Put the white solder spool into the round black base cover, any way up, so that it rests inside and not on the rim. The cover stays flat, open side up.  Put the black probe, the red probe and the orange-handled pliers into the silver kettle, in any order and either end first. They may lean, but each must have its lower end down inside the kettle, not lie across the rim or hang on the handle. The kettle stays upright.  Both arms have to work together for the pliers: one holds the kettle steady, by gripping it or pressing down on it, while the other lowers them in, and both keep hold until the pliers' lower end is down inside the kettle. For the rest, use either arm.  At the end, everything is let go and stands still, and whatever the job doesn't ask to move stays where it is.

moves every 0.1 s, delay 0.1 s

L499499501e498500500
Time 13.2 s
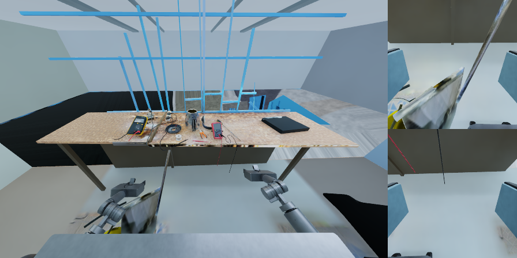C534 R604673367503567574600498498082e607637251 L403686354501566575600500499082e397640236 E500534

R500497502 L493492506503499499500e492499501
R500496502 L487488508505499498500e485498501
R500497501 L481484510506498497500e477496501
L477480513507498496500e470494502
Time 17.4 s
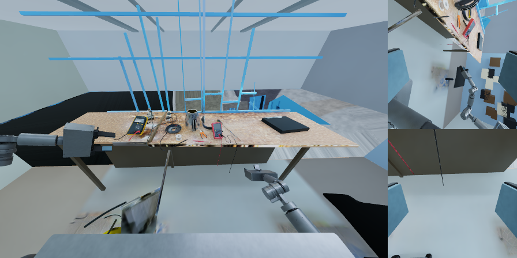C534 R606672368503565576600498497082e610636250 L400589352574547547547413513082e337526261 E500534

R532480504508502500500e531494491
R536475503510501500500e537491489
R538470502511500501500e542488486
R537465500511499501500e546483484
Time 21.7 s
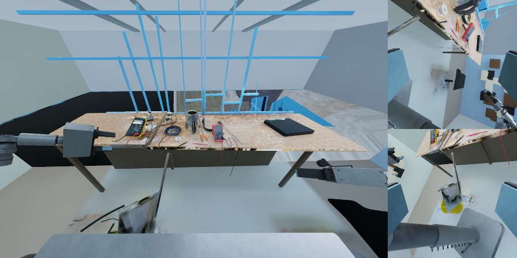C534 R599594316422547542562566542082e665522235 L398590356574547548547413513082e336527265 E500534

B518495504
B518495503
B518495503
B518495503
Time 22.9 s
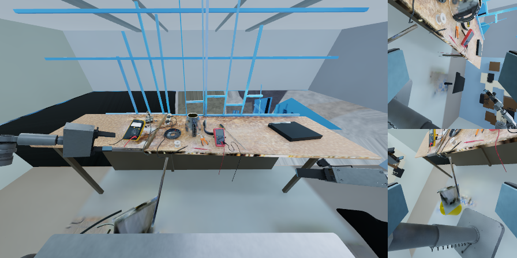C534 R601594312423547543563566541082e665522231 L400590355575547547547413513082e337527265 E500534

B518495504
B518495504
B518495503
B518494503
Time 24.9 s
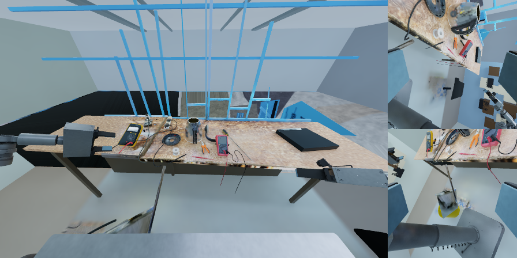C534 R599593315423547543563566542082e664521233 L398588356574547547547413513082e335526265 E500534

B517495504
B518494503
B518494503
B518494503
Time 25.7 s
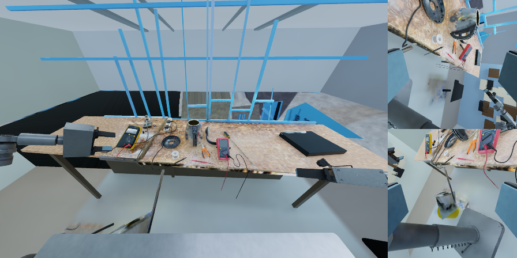C533 R596594314423547544563566541082e660522232 L395589357575547547547413512082e332527266 E500534

B518494503
B518494503
B518494504
B518495504
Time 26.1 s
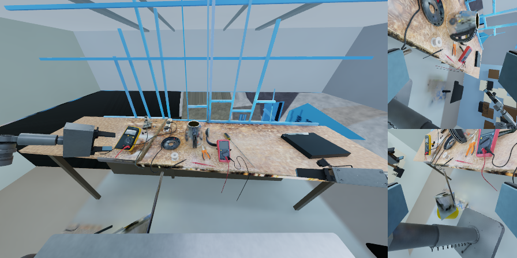C533 R598593314423547543563566542082e662521232 L396588356574547547547413513082e334525265 E500534

B518495504
B518495503
B518495503
B518495503
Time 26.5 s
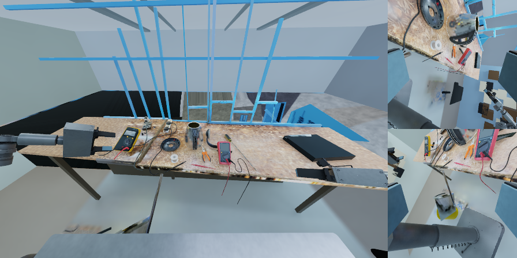C535 R602596316422547541562566543082e668524236 L400592353573547549547413514082e339529261 E500534

B518495503
B517495504
B517494504
B517494504
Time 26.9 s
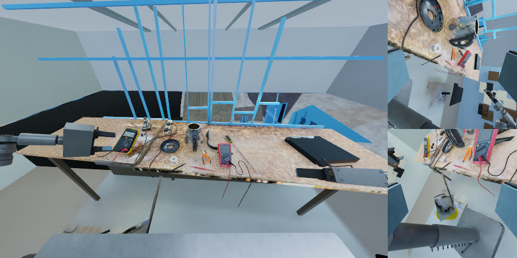C534 R598599315422547542562566542082e665527235 L397595354574547548547413513082e335532263 E500534

B518494503
B518495503
B518495503
B518495503
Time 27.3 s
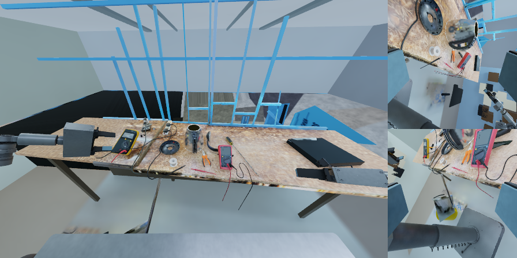C534 R600593313423547543563566542082e665521232 L399589355574547547547413513082e337526264 E500534

B518495504
B518494504
B518494503
B518494503
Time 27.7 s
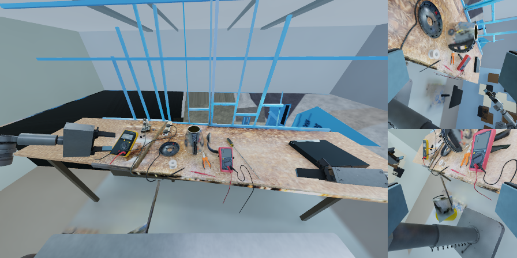C534 R598599312423547543563566542082e663527231 L397594354574547547547413513082e334531264 E500534

B518495503
B518495503
B518495504
B518495504
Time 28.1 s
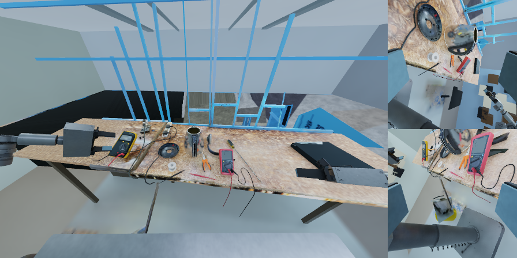C534 R599594314422547542562566542082e665523234 L397590353574547548547413513082e336527262 E500534

B518495504
B518495503
B517494503
B517494503
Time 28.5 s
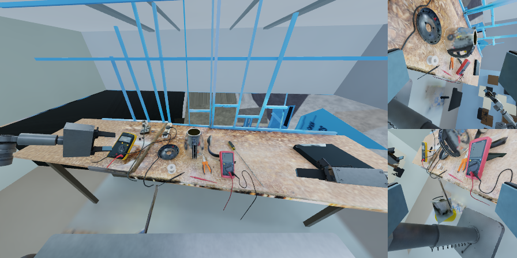C533 R601593316422547542562566542082e667521235 L400588356574547548547413513082e338525264 E500534

B517494503
B518495504
B518495504
B518495504
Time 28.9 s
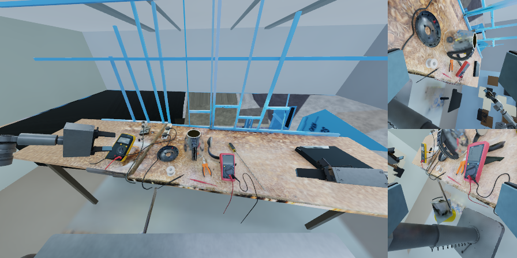C534 R597600314423547543563566542082e663528232 L396596355574547548547413513082e334533264 E500534

B518495503
B518495503
B518495503
B518494503
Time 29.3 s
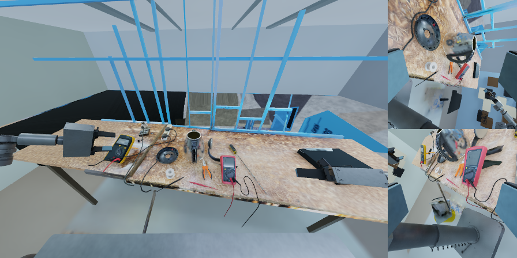C534 R600595313422547542562566542082e666523232 L398590353574547548547413513082e336527262 E500534

B518494504
B518494504
B518495503
B518495503
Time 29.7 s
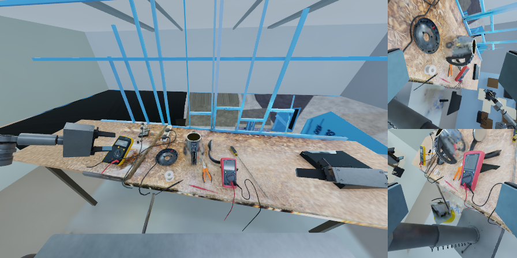C534 R601596313422547543563566542082e666524231 L399592353574547548547413513082e337529262 E500534

B518495503
B517495504
B517494504
B517494503
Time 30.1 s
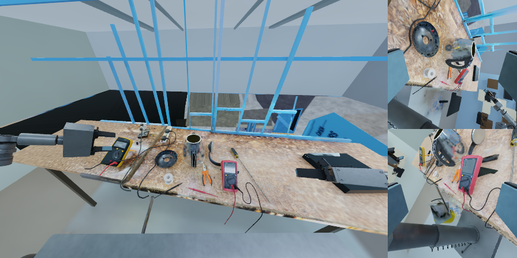C534 R598595313422547542563566542082e663523232 L396591354574547548547413513082e334528263 E500534

B518494503
B518495503
B518495504
B518495504
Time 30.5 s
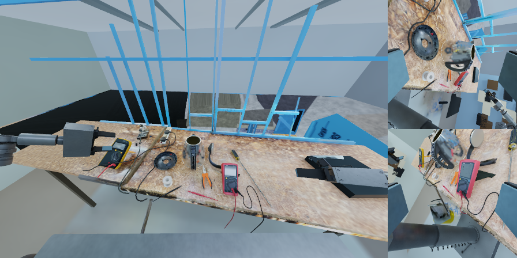C533 R598592316422547542562566543082e665520235 L396587354574547549547413514082e335524262 E500534

B513496502
B508497501
hold
hold
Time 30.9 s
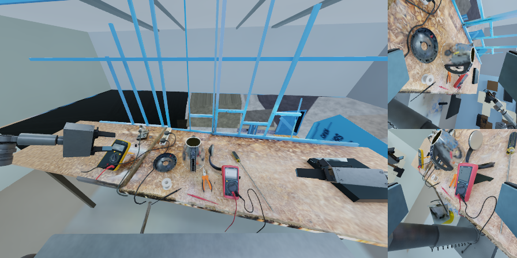C534 R600595314422547542562566542082e666523234 L398590353574547548547413513082e337528262 E500534

hold
E500622
E500622
E500578
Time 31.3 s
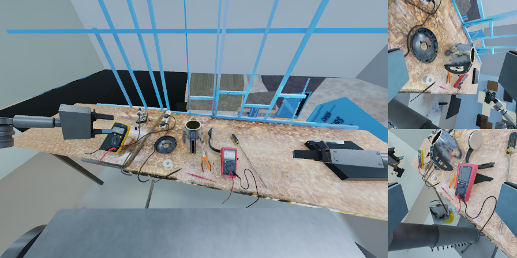C543 R597589311422547542563566542082e662517230 L395584352574547548547413513082e333521261 E500544

E500521
hold
hold
L500501501500499501500e502497501
L500502506500498504500e506492504
